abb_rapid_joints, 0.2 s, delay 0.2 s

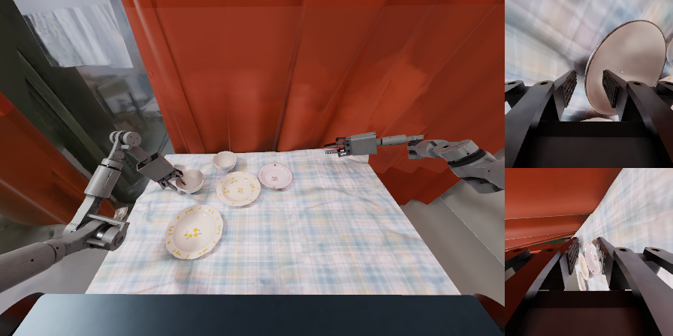R joints -45 62 166 2 31 85 -33, 733 -374 155, 33 84 -44, -16 -40 -90, 26. L joints 45 90 -97 -76 -29 104 -51, 578 361 60, 15 -28 -95, 48 -82 32, 39. Torso joints 56. Base. Camera 59 2 696, 71 1 -71, 0 -100 -1
T_ROB_R: MoveAbsJ [-45.1,62.4,165.6,2.4,31.0,85.4,-33.1], vmax, fine, tool0;
T_ROB_R: g_MoveTo 25.8;
T_ROB_L: MoveAbsJ [44.9,89.9,-97.1,-75.8,-29.0,103.5,-51.0], vmax, fine, tool0;
T_ROB_L: g_MoveTo 38.8;
Set_torso [55.9];
Set_base [0.0,0.0,0.0];

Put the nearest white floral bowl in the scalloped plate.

T_ROB_R: g_MoveTo 27.8;
T_ROB_L: MoveAbsJ [45.0,90.0,-97.1,-75.9,-29.0,103.6,-51.0], vmax, fine, tool0;
T_ROB_L: g_MoveTo 37.7;
